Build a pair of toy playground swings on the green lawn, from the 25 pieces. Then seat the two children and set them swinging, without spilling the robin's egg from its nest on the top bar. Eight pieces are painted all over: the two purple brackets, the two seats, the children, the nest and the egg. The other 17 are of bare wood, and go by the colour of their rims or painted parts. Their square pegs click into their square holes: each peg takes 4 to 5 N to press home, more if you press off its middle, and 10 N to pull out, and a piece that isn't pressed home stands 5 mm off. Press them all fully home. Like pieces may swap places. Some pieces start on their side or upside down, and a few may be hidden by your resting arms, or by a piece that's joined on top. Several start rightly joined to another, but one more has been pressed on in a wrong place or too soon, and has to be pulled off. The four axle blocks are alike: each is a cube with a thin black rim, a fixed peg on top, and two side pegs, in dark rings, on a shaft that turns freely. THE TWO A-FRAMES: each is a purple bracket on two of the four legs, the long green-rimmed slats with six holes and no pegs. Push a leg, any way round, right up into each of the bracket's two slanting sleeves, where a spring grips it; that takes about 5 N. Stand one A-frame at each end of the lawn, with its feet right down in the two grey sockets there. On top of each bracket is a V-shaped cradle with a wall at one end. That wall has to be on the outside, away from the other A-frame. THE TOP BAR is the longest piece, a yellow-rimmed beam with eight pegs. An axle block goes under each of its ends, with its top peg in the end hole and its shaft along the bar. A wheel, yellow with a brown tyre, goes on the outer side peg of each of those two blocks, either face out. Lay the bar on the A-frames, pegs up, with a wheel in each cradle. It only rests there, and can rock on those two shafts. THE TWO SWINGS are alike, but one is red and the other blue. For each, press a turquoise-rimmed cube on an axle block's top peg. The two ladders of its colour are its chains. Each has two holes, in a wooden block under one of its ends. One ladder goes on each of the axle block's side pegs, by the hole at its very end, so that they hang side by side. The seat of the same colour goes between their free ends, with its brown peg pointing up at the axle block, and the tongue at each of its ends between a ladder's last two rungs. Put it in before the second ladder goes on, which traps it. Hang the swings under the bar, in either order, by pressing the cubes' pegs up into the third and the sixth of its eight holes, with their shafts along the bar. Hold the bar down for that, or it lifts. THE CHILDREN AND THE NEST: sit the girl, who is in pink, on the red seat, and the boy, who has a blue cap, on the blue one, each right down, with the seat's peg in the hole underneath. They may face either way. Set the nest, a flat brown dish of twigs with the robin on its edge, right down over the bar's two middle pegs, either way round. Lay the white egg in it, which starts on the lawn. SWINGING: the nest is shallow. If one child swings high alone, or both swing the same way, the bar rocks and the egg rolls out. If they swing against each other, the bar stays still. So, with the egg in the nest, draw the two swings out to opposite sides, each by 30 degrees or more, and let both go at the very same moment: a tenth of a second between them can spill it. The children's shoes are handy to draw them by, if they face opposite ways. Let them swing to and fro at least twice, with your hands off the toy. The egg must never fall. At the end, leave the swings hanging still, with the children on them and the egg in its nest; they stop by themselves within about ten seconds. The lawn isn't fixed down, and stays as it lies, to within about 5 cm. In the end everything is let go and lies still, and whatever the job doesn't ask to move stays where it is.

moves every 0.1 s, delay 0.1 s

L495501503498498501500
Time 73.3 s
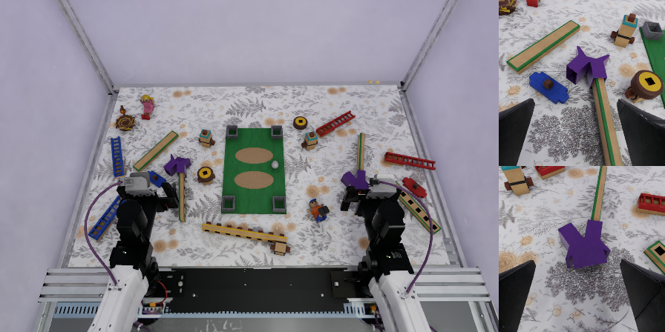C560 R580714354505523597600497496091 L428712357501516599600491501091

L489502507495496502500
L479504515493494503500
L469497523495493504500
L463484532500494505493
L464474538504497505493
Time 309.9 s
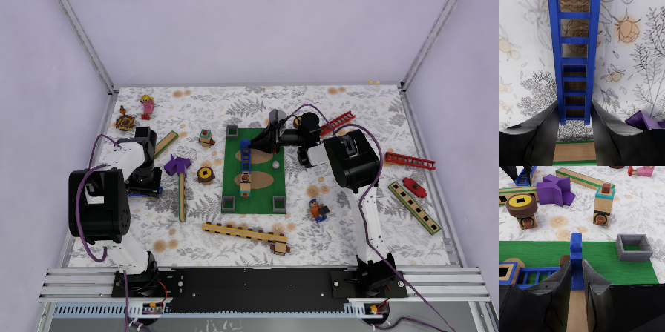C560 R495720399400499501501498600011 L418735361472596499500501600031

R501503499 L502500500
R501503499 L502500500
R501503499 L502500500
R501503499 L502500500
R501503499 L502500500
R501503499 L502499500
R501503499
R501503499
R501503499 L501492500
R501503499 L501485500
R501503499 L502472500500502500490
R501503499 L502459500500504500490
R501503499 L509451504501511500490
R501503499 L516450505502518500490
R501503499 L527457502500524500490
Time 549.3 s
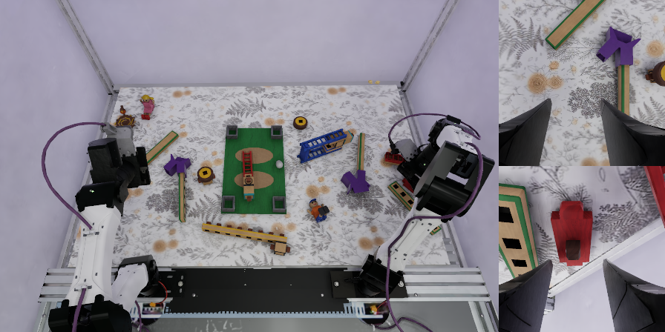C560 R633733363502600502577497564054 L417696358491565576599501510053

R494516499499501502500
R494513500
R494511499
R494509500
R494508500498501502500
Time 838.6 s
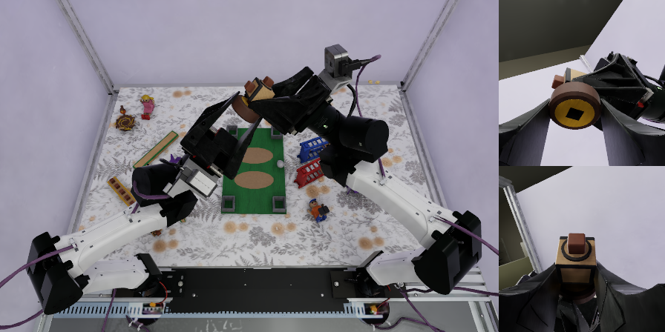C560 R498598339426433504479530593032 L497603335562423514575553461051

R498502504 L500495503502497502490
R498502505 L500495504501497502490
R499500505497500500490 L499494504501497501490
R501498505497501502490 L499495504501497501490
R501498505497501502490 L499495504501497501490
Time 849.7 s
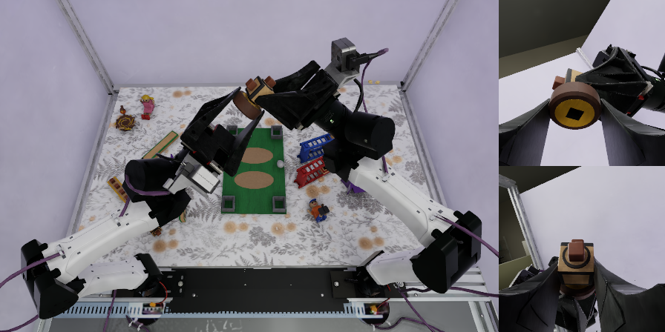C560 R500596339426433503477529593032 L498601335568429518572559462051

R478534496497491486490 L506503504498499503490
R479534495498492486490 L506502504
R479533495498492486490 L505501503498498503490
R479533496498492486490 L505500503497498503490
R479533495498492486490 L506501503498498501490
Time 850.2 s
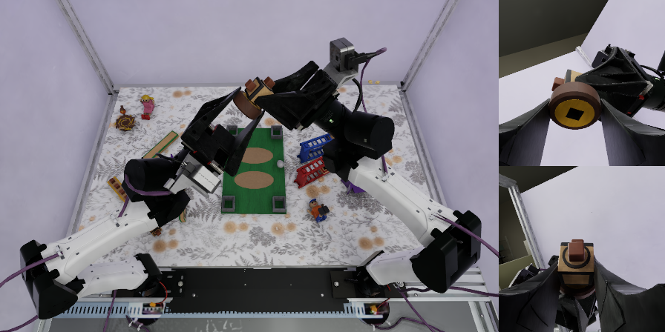C560 R500596339426433503477529593032 L498601335568430519571559463051

R479533495498492486490 L507503504499499498490
R479533496498492486490 L506503506501500499490
R479534496499493486490 L502501506503502500490
R478534496499493486490 L500500504502502502490
R478535496499493486490 L500500503500502504490
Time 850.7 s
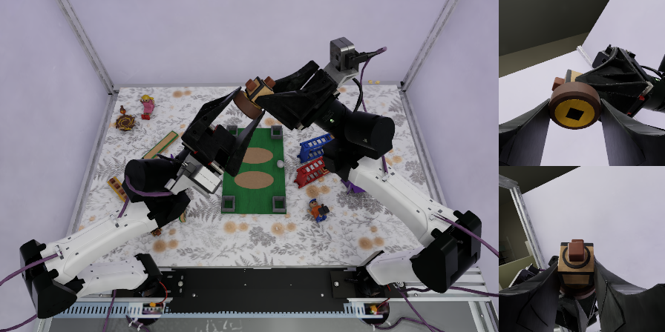C560 R500596339426433503476530593032 L498600335568429518572560463051

R485526499499496490490 L500499500499501502490
R490518500500498493490 L503501501498501501490
R494513502501500495490 L503500500499501500490
R494513502501500495490 L502500501
R496509503501501497490 L502501501
R498505501501501499490 L501501500
R500503501501502500490 L501500500499500500490
R501501501502502500490 L500500500
R503498501502503501490 L500500499
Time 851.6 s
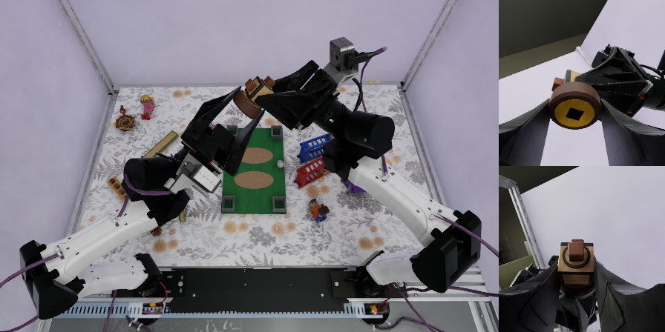C560 R500596339426433503477530593032 L498600335568429518571560463051

R504496501502504502490 L499500499
R502498500502503501490 L500500499
R500500499502502501490
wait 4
L500500500500500500523
L500500499500500500523
L500500499501500500522
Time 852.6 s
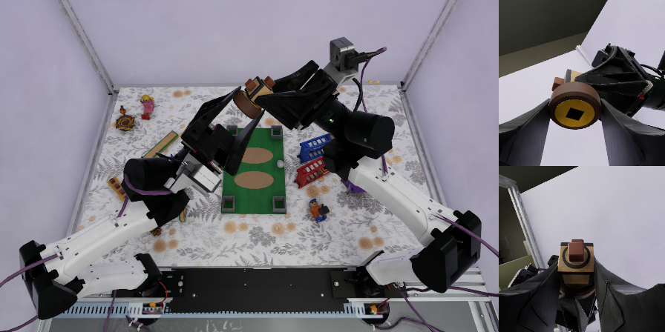C560 R500596340426433503478528593032 L498601335569430519571560463071

hold
L497498501
R501501498 L497497500
R501501498 L497498500
R501501498 L498498500
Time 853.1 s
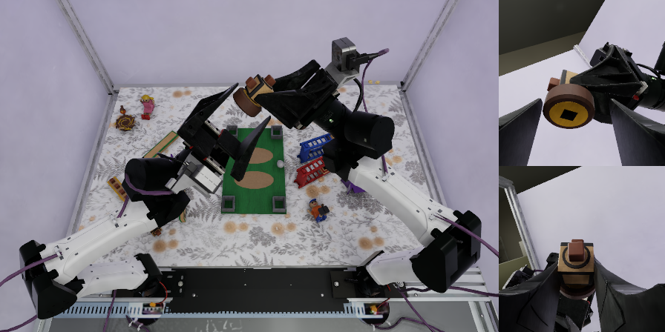C560 R500596340426432504480528594032 L498601335569430519571560462073

R501500498 L497497500
R501500498 L497498500
R501500498 L497498500
R501500498 L492503500
R501500498 L486508500
R501500498 L479517498500498500500
R500500498 L474524497498498501500
R500499497 L476524497493497504500
R500499498 L480523499487497507500
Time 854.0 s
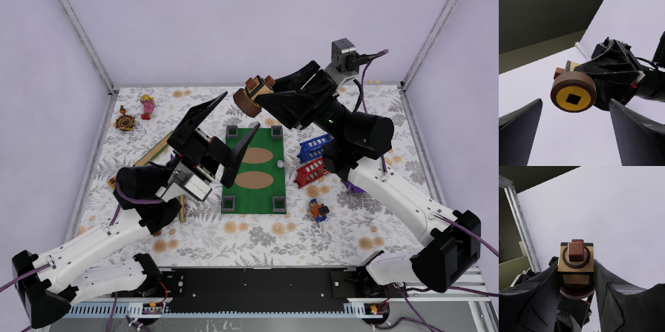C560 R500596340426432504480528594032 L491605333569431521571560463073

R501499498 L484527505482495511500
R501499498 L486536513477492513500
R501499498 L486544521473490514500
R501499498 L484546524471488514500
R501499498 L482547525470488514500
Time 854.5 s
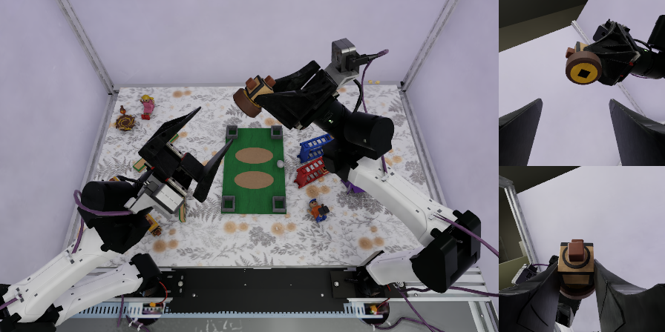C560 R501596340426432504480527594032 L482612330575445537567560456073

L477543521471487512500
L472539519472487510500
L470539519472486508500
L469540519472486507500
L469541518472486506500
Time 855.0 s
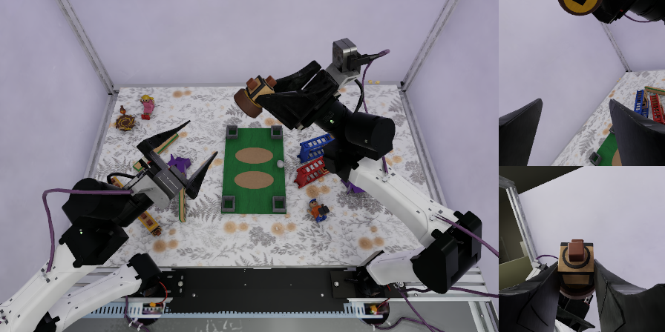C560 R501596340427432503479528594032 L473626335574472561565554447073

L468540516472486505500
L468539514473486504500
L468537512474487502500
L469537510475488501500
L471536509475489500500
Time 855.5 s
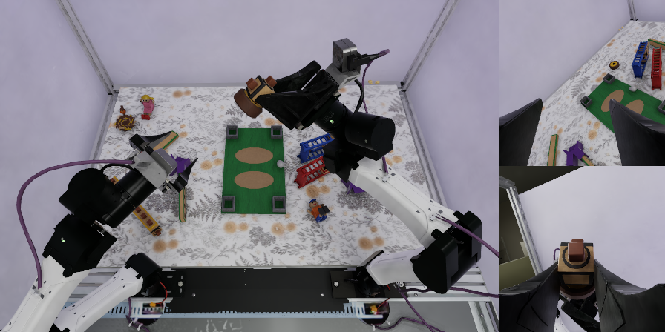C560 R501596340427432503479528594032 L460641341560501580573542445073

L474535507475490500500
L477534507476491499500
L478535509475491498500
L478537510476490498500
L478535510476490497500
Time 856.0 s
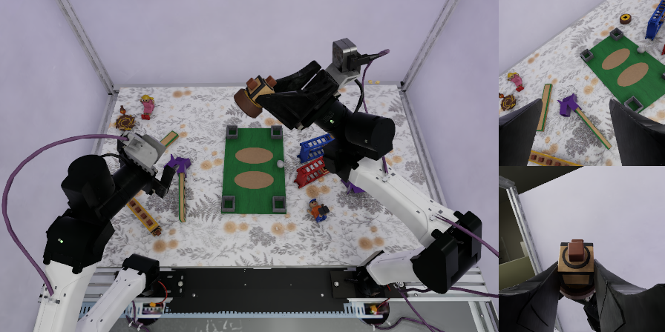C560 R501596340427432503479528594032 L447655344543528586582527450073

L478533510478490496500
L476531511479489496500
L475530511479488496500
L475529512480488496500
L475528512481488495495
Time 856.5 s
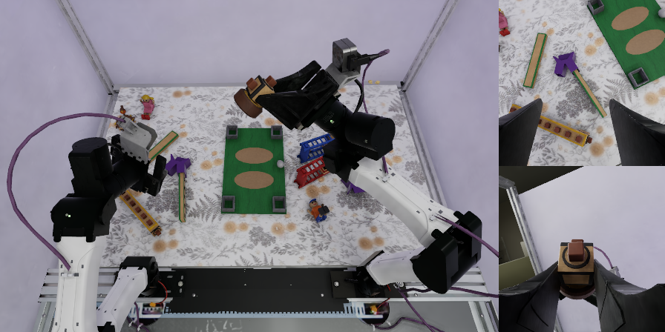C560 R501596340427432503479528594032 L436670348529554579590512459073

L474528513481487495495
L473528512482486495500
L473526513483486495500
L471527513483484495500
L470526513483483496500
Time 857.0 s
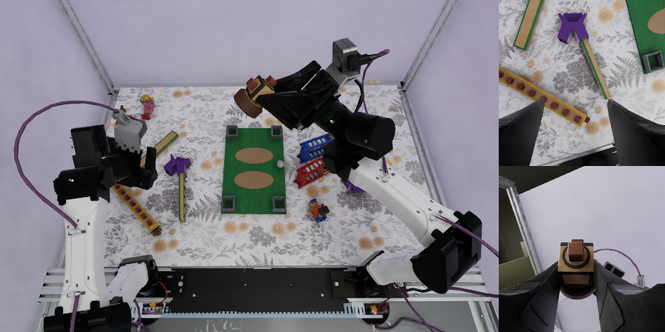C560 R501596340427432503479528594032 L426683351519574564596498474069

L469526514483482497500
L468526513483482497500
L467525512483481497500
L466524512484480497500
L467525512483480497500
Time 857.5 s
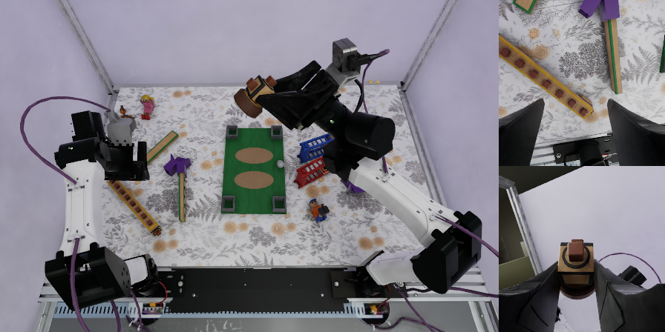C560 R501596340427432503479528594032 L416696355512589544599489495069

L468526511483480497500
L469526510482480497500
L469526509482480496500
L470525508482479496500
L471525506481479496500
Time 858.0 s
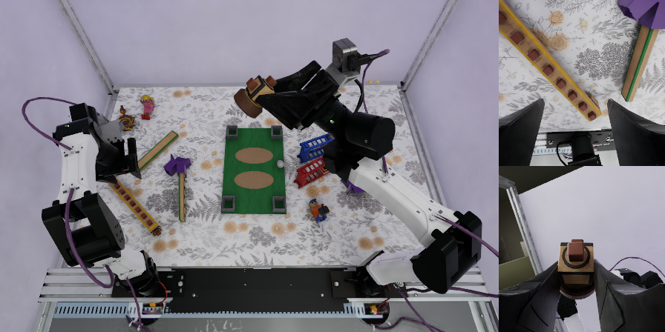C560 R501596340427432503479528594032 L406707359509597522597486519069

L473523505481479496500
L474523503480479495500
L476522501480479495500
L479520499481480495500
L485514496485484496500
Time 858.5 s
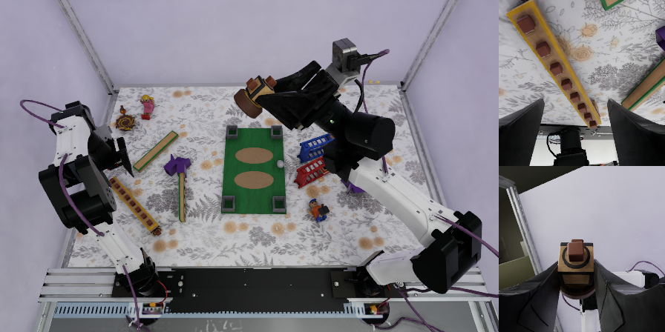C560 R501596340427432503479528594032 L396717363512599501590489542069

L488510495486486496500
L489507494486487496500
L489507495486487496500
L491508494487488496500
L493508492487488496500
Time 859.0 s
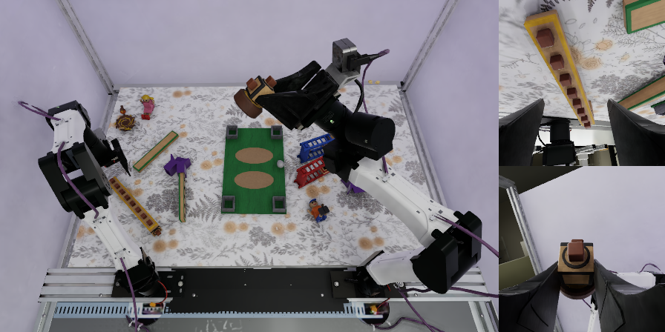C560 R501596340427432503479528594032 L393720365517598489584492554069

L493506492486487495500
L492506493485486495500
L493505492487488495500
L495503489486488495500
L498500489486489495500
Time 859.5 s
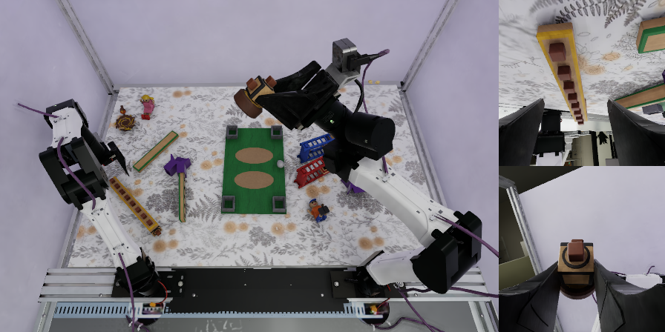C560 R501596340427432503479528594032 L391723365522595479577496564069

L498499490489491496500
L499500490491493497500
L499499489493494497500
L498499490495495498500
L497500492495496498500
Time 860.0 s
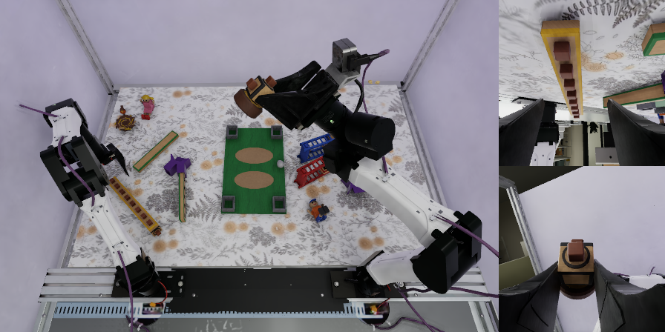C560 R501596340427432503479528594032 L391723365525593475574498567069

L497501492496496498500
L497501492496496498500
L497501492496496498500
L497501492496496498500
L497501492496496498500
L497501492496496498500
L497501492496496498500
L498501493496497499500
L499501495497498499500
L502500497
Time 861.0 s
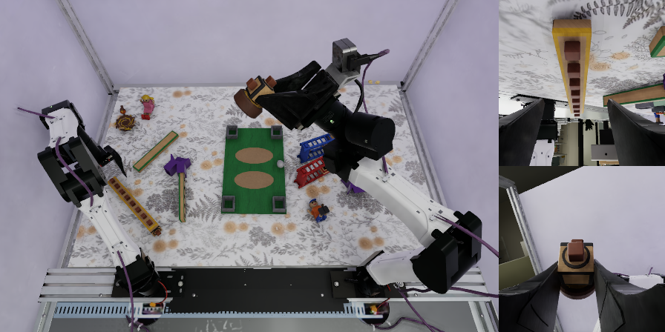C560 R501596340427432503479528594032 L390723363527593473571499570069

L503499498
L502499498
L502499498
L502499498
L502499498
L502499498
L502499498
L502499498
L502499498
L502499498
L502499498
L502498498
L505505497
L507512495498501499500
L508520494498501499500
L507525495
L504526500
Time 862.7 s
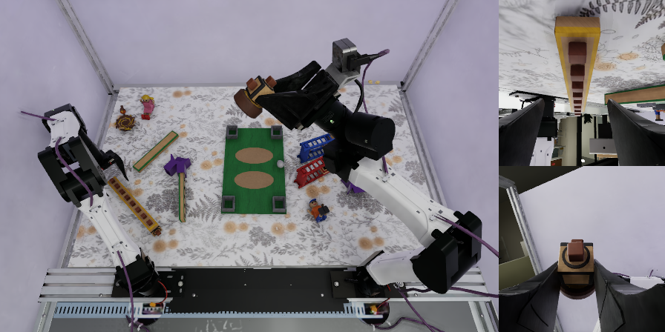C560 R501596340427432503479528594032 L392726360530590468571501570069

L501523505504501502500
L500520508505501503500
L499518508505501503500
L500519506504501503500
L501519505504501502500
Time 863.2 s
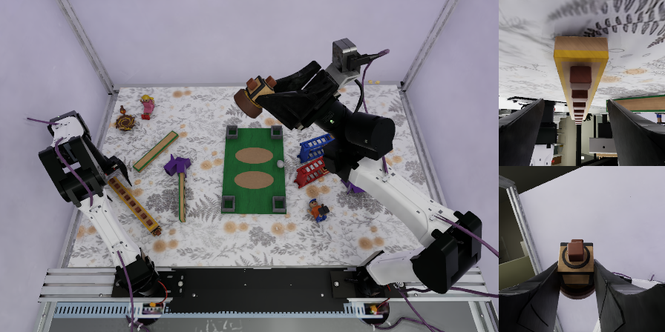C560 R501596340427432503479528594032 L393731359530590468571501571069

L501517506504501502500
L501516506504502502500
L501516506504502502500
L501515505504502502500
L501513505503501502500
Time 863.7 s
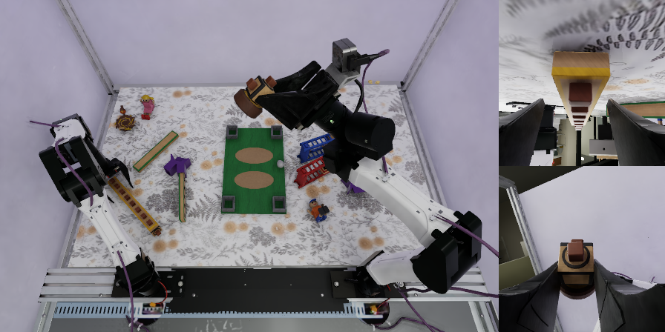C560 R501596340427432503479528594032 L393733359530590468571501570069

L500511506504501502500
L500510506504501502500
L500509506503501502500
L500509506503501502500
L500509505503501502500
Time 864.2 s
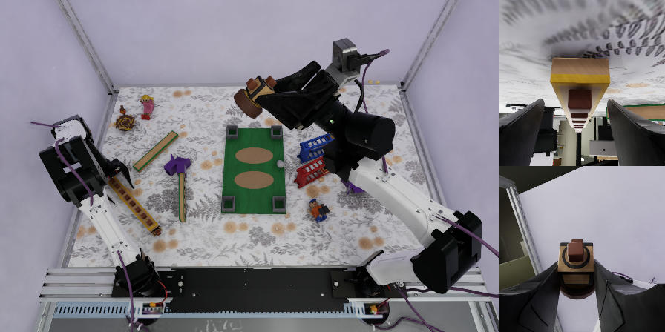C560 R501596340427432503479528594032 L393734359530590468571501571069

L501509506503501502500
L501509505503501502500
L501509506503501502500
L500509506503501502500
L500509505503501502500
L500509505503502501500
L500509505503502501500
L500509505503502502500
L500508505503502502500
L500508505503502502500
L500508505503502502500
L500508506504502502500
L500508505503501502500
L500507505503501501500
L500506504503501501500
L500506504
L500506504
L500505503
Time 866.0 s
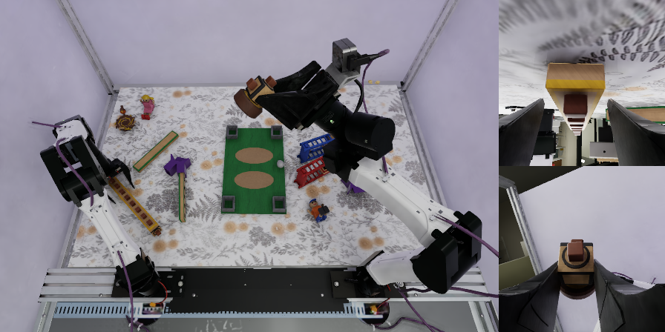C560 R501596340427432503479528594031 L393735359529591469571501570069

L500505503
L500505503
L500505503
L500505503
L500505503
L500504503
L500503503
L500501502
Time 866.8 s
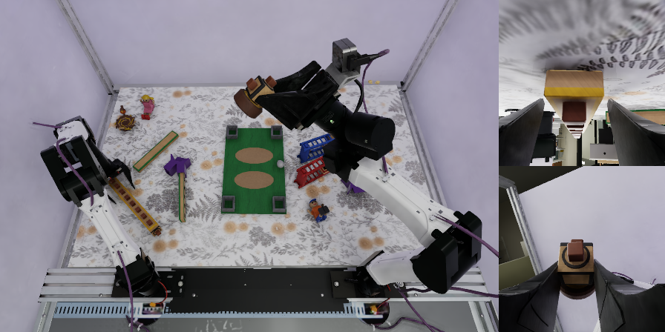C560 R501596340427432503479528594031 L393736360528591470571501570069

hold
hold
hold
hold
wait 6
L499498499500500500460
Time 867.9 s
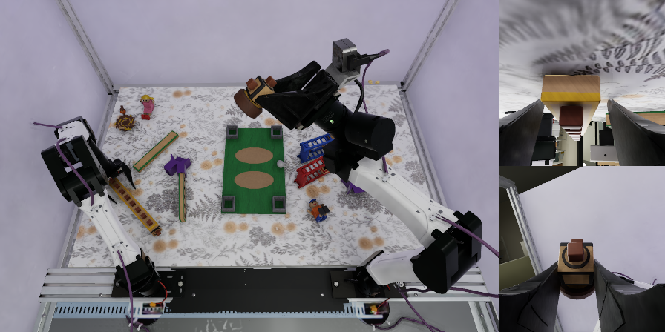C560 R501596340427432503479528594031 L393737360528591470572501570069

L498498499500499500460
L498498499500499500460
L498498499500500500469
L499498500500500500470
L499498500500500500470
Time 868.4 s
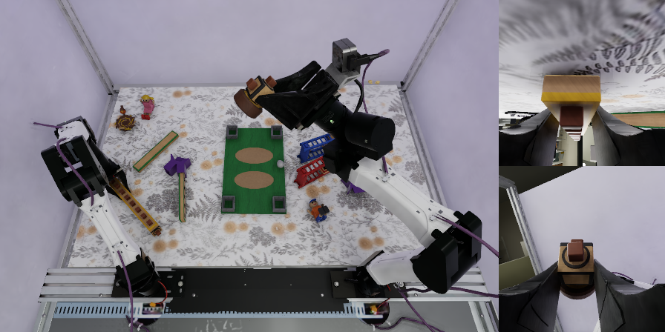C560 R501596340427432503479528594031 L393737360528591470572501570031

L499498500
L499498500
L499498500
L499498500
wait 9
R500504501498500496490 L499491500
R501507502496501492490 L499484499
R504522499492501485490 L500471498
R508533495490502481490 L502461497
R513542492490502479490 L506454496503502500490
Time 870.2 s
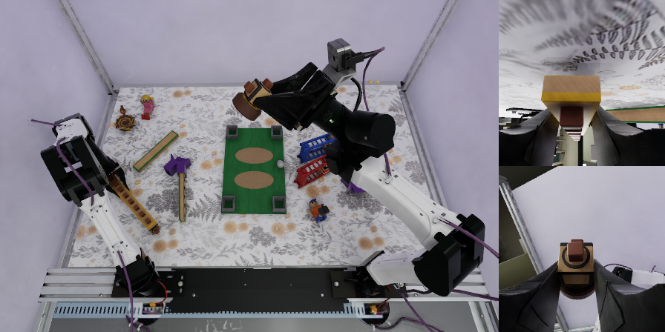C560 R501601340420441509482538591031 L392732361528592471572501570031

R512547492491502479490 L511451495506505500490
R509546496492501481490 L514457494506506499490
R507550498492501482490 L516464496509509498490
R507551498492501482490 L517472498511511497490
R509549496493501483490 L517478499512511497490
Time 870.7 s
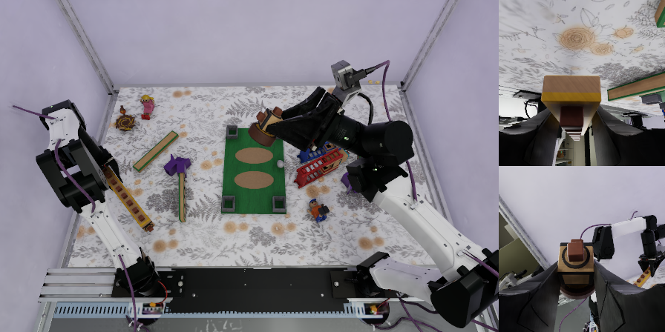C560 R506618338409462517494552585031 L394716360523595478577496564031

R510547494494501482490 L519479499514512497490
R510547494494501482490 L520481498514513496490
R508544495494500483490 L518485500514512496490
R503549496493500481490 L519484503517514497490
R499551496492500480490 L521483504519516497490
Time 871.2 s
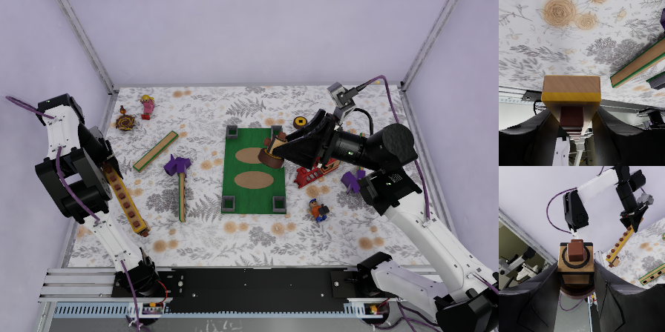C560 R509633336404483521506561579031 L399706358521597490585487551031

R487547500491500479490 L523481505521518498490
R477539503491500479490 L524479507523520498490
R473522506495500485490 L524480508523520498490
R476507509500501491490 L524482508523520498490
R488499508504503496490 L524483509523521498490
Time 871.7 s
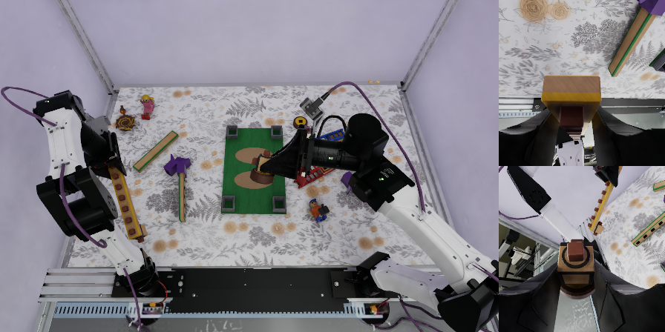C560 R502650337402510520521570569031 L406695356520598508594478527031

R495490504507502500490 L525484510523521498490
R498485502508501502490 L525483511524521498490
R499483500508500503490 L525484512524521498490
R498482499507499503490 L525484513524521499490
R498482499507499503490 L525484514524522499490
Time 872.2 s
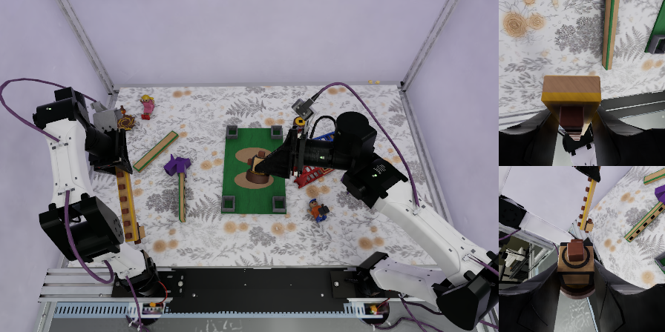C560 R501652338403513522525569568031 L414686354523594526597477498031

R498482499507499503490 L526484514525522499490
R498483499507499503490 L526483515525522499490
R498484499507499503490 L526483515525522500490
R498483498507499503490 L526482517525522500490
R498483498507499503490 L526483517525522500490
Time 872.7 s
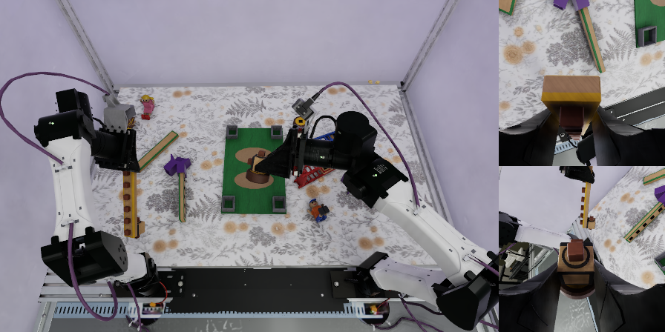C560 R501652338403513523525569568031 L423678352528587541594484470031

R498483498507499503490 L526483518526522500490
R498483498507498503490 L527482518526522500490
R498483498508498503490 L527481519527522500490
R499485498507499503490 L527480519527522501490
R499488498506499503490 L527480520527522501490
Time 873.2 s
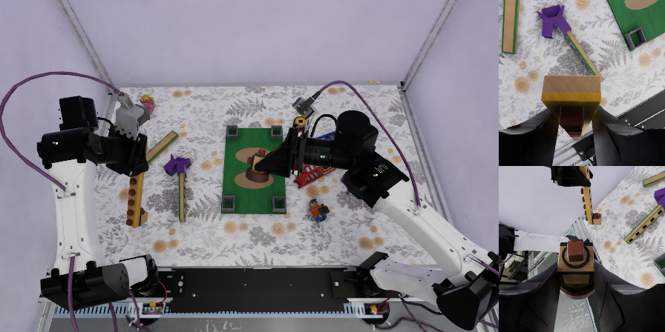C560 R501650338403512523525568569031 L431672350537576553584497446031

R499488498505499503490 L528479520528522501490
R499489499505499503490 L529478520528522501490
R499489499505499503490 L529478520529522501490
R499489499505499503490 L529476520529522501490
R499489499505499503490 L529476520530522501490
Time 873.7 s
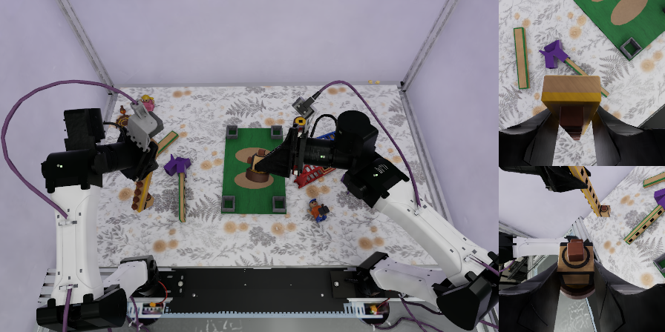C560 R501650338403512523525568569031 L439667349547564561569516430031

R499488499505499503490 L529475520530521501490
R499489498505499503490 L530475520530521502490
R499490498505499502490 L530473519531521502490
R499491498504499502490 L530472519531521502490
R499491498504499502490 L530472518532521502490
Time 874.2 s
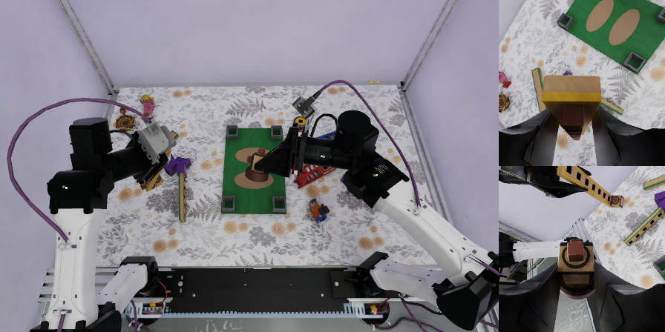C560 R501650338403511523524567570031 L447662349558550564552538424031

R499491499504499502490 L530471517532521501490
R499491499504499502490 L531471516533520501490
R499491499504499502490 L531470516533520501490
R500491499504499502490 L532469514534520501490
R500492499503499502490 L531468514535519501490
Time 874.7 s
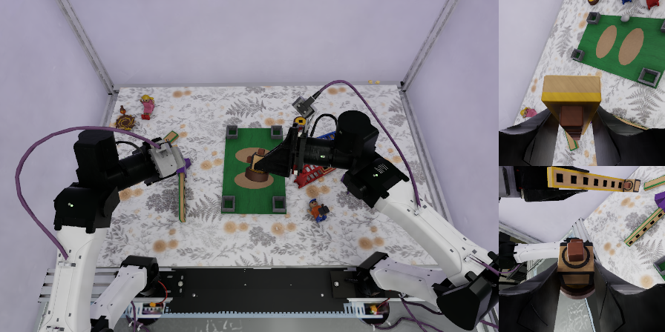C560 R501649338403510523524567570031 L456657348570534563534561429031

R500492499503499502490 L530469513535519501490
R500493499 L530468511535518501490
R500494499 L531467509536518500490
R500494499 L531467508537518500490
R500494499 L530468506537518500490
